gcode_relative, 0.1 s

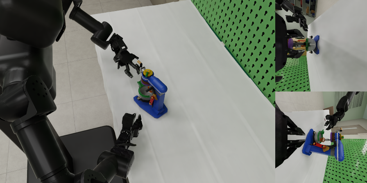R 377 -85 75, 51 80 -32, 84 -54 0, 15. L 428 175 109, 33 -80 -51, 92 39 -1, 42. Camera 242 -662 1050, 14 60 -79, 97 -23 0

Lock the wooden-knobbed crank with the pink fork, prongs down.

T1 G91 G1 X0.0 Y0.0 Z0.0 A0.0 B0.0 C0.0 S15.8
T2 G91 G1 X-2.0 Y2.7 Z15.9 A-0.2 B0.2 C-0.1 S43.5
